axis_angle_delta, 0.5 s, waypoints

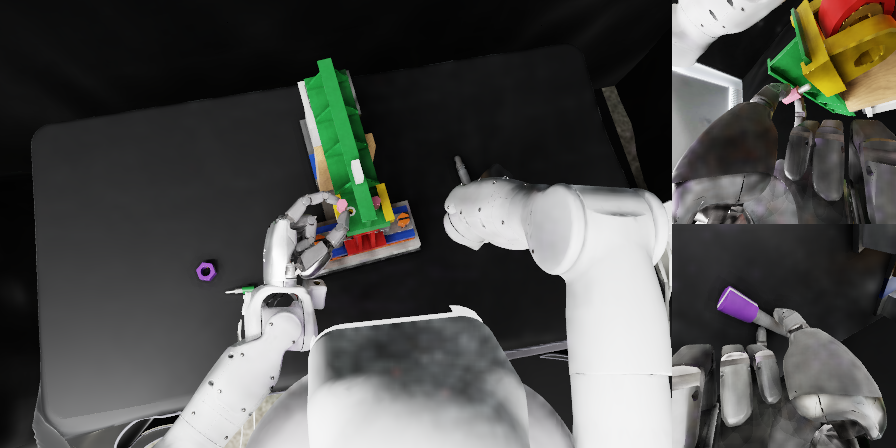R 474 -266 13, 9 15 -98, -29 95 12, 27, tips -44 -78 196, -40 -113 195, -23 -78 94, -2 -80 88, 17 -86 79. L 416 13 245, 44 -90 -2, 89 44 -5, 13, tips -48 85 187, -48 108 189, -27 82 91, -7 83 86, 12 89 76. Camera 188 52 1101, 23 -3 -97, -13 -99 0

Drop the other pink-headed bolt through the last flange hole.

right position: 0.0 0.0 0.0; gripper: 3.0; thumb: 0.0 0.0 0.0; index: 0.0 0.1 0.0; middle: 0.0 0.0 0.0; ring: 0.0 0.0 0.0
left position: 0.0 -0.5 -0.3; rotation: -0.50 0.59 -0.63 0.3; gripper: 0.4; thumb: 0.0 0.0 0.0; index: 0.0 0.0 0.0
